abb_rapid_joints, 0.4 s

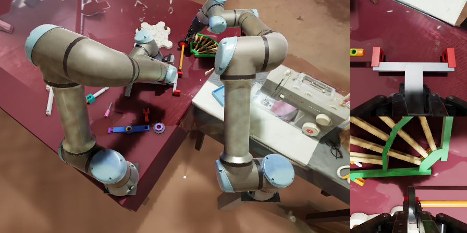R joints 95 -41 62 -117 -62 -79, 785 20 79, 4 47 -88, -100 8 0, 13. L joints 65 -68 116 -145 -107 -111, 523 117 34, -2 -31 -95, -100 8 0, 29. Camera -198 44 975, 47 3 -88, 3 -100 -1
T_ROB_R: MoveAbsJ [94.5,-40.9,62.1,-117.2,-62.2,-78.9], vmax, fine, tool0;
T_ROB_R: g_MoveTo 12.8;
T_ROB_L: MoveAbsJ [65.1,-67.8,115.5,-145.0,-107.1,-110.7], vmax, fine, tool0;
T_ROB_L: g_MoveTo 29.2;

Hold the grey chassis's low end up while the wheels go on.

T_ROB_R: MoveAbsJ [94.5,-40.7,62.3,-117.6,-62.2,-78.8], vmax, fine, tool0;
T_ROB_R: g_MoveTo 0.0;
T_ROB_L: MoveAbsJ [66.0,-68.3,115.4,-144.7,-108.7,-110.0], vmax, fine, tool0;
T_ROB_L: g_MoveTo 0.4;
